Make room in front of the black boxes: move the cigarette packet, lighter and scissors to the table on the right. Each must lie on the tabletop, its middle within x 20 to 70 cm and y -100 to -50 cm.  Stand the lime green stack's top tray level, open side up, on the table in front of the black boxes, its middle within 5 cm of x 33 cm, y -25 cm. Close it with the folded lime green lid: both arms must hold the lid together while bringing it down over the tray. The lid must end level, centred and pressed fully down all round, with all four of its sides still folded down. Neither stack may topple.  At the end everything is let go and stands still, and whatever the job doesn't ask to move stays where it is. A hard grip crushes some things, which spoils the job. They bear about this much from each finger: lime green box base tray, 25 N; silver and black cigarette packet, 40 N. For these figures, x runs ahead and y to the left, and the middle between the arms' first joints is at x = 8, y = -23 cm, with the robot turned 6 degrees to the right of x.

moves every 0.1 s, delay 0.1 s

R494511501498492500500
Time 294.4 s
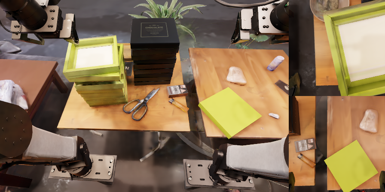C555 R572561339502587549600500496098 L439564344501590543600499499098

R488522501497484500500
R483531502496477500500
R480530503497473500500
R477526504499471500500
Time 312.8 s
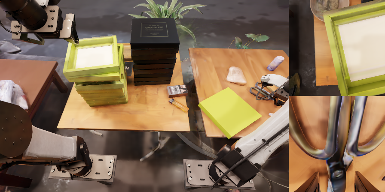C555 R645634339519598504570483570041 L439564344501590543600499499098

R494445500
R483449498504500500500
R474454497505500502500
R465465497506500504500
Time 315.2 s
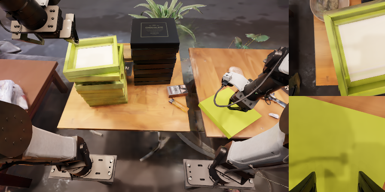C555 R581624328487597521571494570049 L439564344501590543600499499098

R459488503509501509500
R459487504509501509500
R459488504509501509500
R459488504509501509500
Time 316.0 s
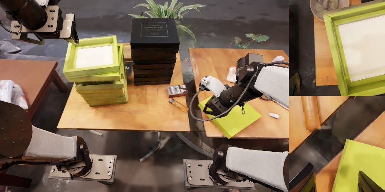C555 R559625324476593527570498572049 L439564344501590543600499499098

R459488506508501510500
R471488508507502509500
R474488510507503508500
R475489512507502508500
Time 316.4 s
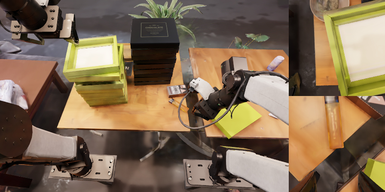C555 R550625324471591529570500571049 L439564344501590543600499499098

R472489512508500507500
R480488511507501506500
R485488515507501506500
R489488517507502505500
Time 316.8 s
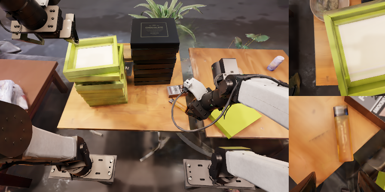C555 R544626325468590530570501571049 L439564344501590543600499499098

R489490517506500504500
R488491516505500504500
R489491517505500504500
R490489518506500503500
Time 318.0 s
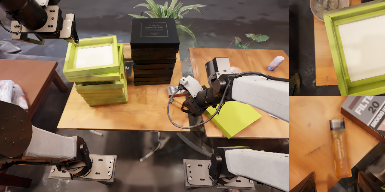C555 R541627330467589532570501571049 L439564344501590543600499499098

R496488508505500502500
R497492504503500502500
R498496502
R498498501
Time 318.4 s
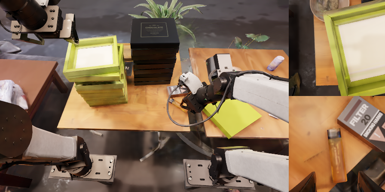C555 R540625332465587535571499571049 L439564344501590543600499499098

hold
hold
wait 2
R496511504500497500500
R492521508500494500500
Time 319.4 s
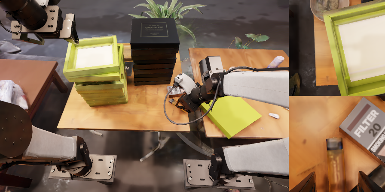C555 R536634336462587531566501575049 L439564344501590543600499499098

R496526503502497500500
R497522501
R498515499501499499492
R500514493499499498492
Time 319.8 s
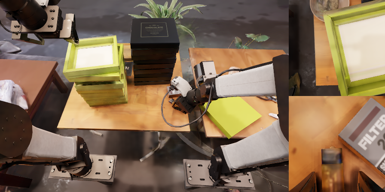C555 R534638339460585535564499577047 L439564344501590543600499499098

R504515489496500497484
R506515488496500497484
R506515488495501497484
R507515488495501497484
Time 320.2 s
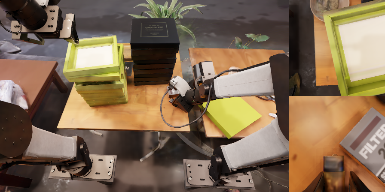C555 R533638339458584536563498577025 L439564344501590543600499499098

R508515488495501496486
R507515488495501496488
R507515488494501496492
R508515487494501496492
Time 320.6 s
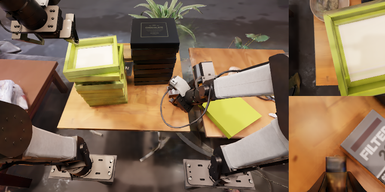C555 R533638340458583536563498578023 L439564344501590543600499499098

R509507486494501496492
R511499484494501496490
R512491483494501496490
R512483484495501496490
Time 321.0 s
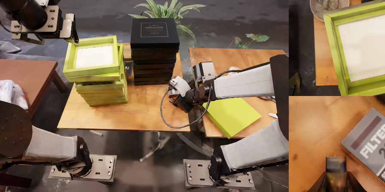C555 R534637337460585533563499577023 L439564344501590543600499499098

R511477488497501498490
R510472493
R508478497
R505486498
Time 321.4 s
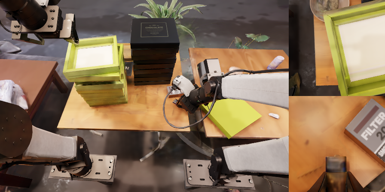C555 R536631335461586533564499577023 L439564344501590543600499499098

R503494498
R502495499
R502494502
R501493503
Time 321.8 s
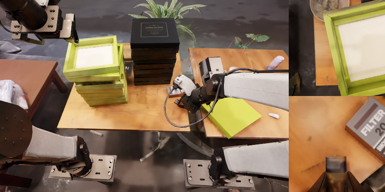C555 R537631333462587531564501577023 L439564344501590543600499499098

R500494504
R499496502
R499498501
hold
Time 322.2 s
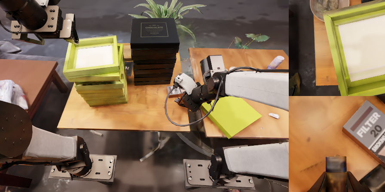C555 R537629334462587532564500577023 L439564344501590543600499499098

hold
R505491498500502501490
R510483496500504501490
R518483505501509501490
R521490512501513502490
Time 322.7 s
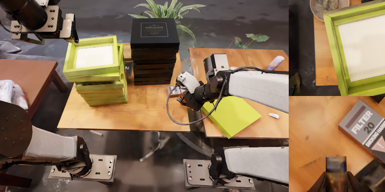C555 R541624336464585537569498573023 L439564344501590543600499499098

R524500517499513503490
R524503520499513503490
R523502526499509503490
R522500529501506503490
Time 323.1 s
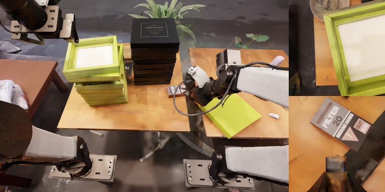C555 R549625340467586540577500564023 L439564344501590543600499499098

R522499530501503502490
R522500528
R521500527500499501490
R521500525
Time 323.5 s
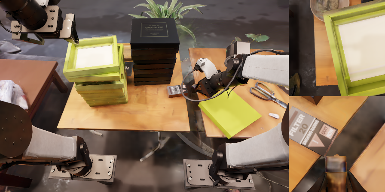C555 R559623351469585543580500560023 L439564344501590543600499499098

R520501522498500501490
R520502521497501500490
R520504520496502500490
R521506520496502500490
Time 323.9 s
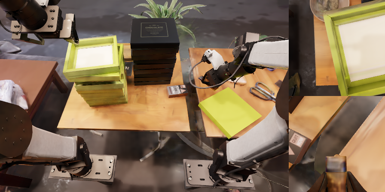C555 R566621359470585544581499558023 L439564344501590543600499499098

R520514517496502499490
R518522515496503499490
R511531509496502499490
R508534506497501499490
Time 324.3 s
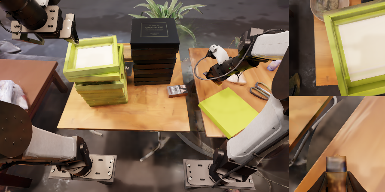C555 R572626365471586542583501556023 L439564344501590543600499499098

R506530505
R505528503
R503527500
R502527497
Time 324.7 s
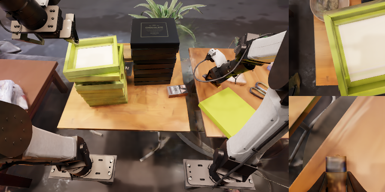C555 R573630367471586543583500556023 L439564344501590543600499499098

R501525496
R501522496
R501522496
R501523495
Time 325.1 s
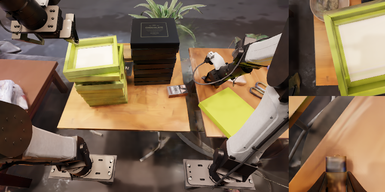C555 R573633367472585544583499556023 L439564344501590543600499499098

R501524494497501499490
R501522494497501499490
R501518494497501499490
R501516494497501499490
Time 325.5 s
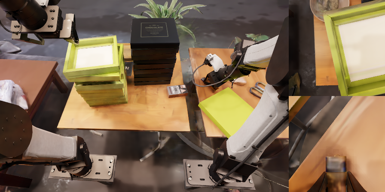C555 R573635367472585544583499556023 L439564344501590543600499499098

R501515494497501499490
R500515493496501499490
R500516493496501500490
R500514493496501500490
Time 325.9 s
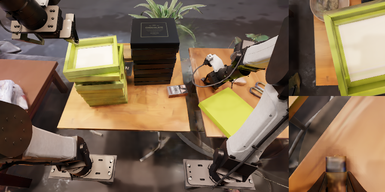C555 R573637367472586543583499556023 L439564344501590543600499499098

R500509496
R500506496
R500506496
R500506496
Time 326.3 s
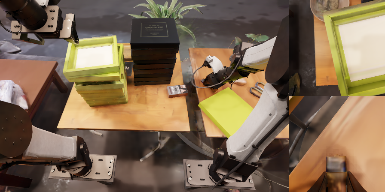C555 R573637367472586543583499556023 L439564344501590543600499499098

R500506496
R500506496
R499505495
R499505495
R499505495
R500505495
R499505495
R499505495498500500523 L500502497506496500500
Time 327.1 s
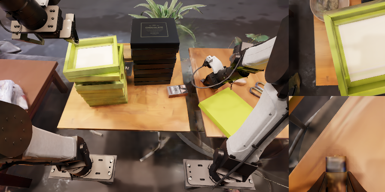C555 R573637367472585544583499556023 L439564344501590543600499499098

R499505495498500500523 L500505494512493500500
R499494494497500500516 L499507490517489501460
R497483491496500501500 L498501492522488502460
R498472490496500501500 L497503499522488503460
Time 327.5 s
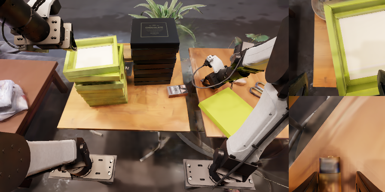C555 R574637368474585545584497555044 L440568339498585552600499505059

R500461490497500501500 L495507503521488503479
R496453492503502502500 L495505508515490502489
R491447497510503502500 L494499510510493501500
R483454497515507503500 L494492512507495501500
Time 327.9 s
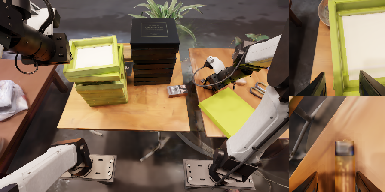C555 R573632361473588538585503553044 L440571338492577563599500513039

R474467494517510505500 L495495509505497501500
R469476496519511506540 L496498506503498500500
R469475504522512505540 L497499505
R473468511525514504535 L499500503
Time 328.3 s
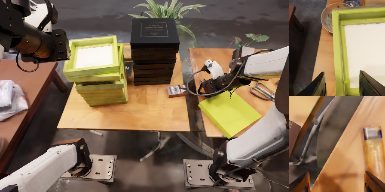C555 R562633350474585546590504543086 L440570340491574566599499514039

R475463515528516503515
R477460514528516502508
R478460512527516501500
R479459511526516501500
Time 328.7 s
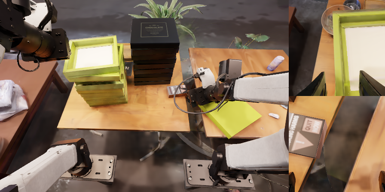C555 R554632345480579558594499534097 L440570340491574567599499515039

R479459509524516502500
R478460506523517502500
R479461505523517502500
R487465509520514503500
